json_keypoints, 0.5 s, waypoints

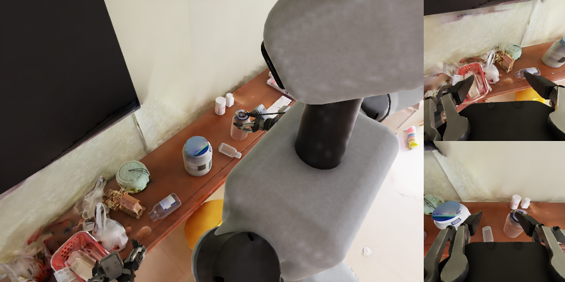R 334 -306 228, 87 -5 -49, -5 -100 0, 76. L 293 343 249, 78 -19 -59, -24 -97 0, 100. Camera -14 269 995, 39 -44 -81, -75 -66 0
{"right": {"points": [229.1, -301.0, 286.8, 336.2, -258.3, 228.1, 331.0, -354.6, 228.0]}, "left": {"points": [199.1, 365.8, 319.7, 278.8, 284.5, 248.5, 307.4, 401.5, 248.7]}}

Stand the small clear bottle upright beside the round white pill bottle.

{"right": {"points": [179.4, -293.6, 112.9, 280.6, -225.0, 70.3, 298.5, -320.7, 70.0]}}
